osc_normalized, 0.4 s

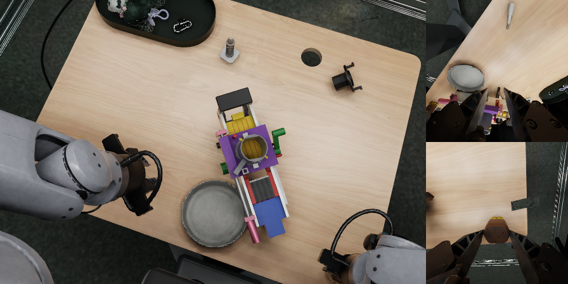R 175 -215 46, 0 1 -100, -14 -99 -1, 45. L 228 187 148, 32 -22 -92, 69 72 7, 29. Camera 93 23 937, 27 9 -96, 33 -95 0

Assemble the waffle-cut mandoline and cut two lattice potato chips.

[0.000, 0.000, 0.000, 0.000, 0.000, 0.000, 1.00, -0.126, 0.219, -0.105, -0.119, -0.085, -0.064, 0.24]
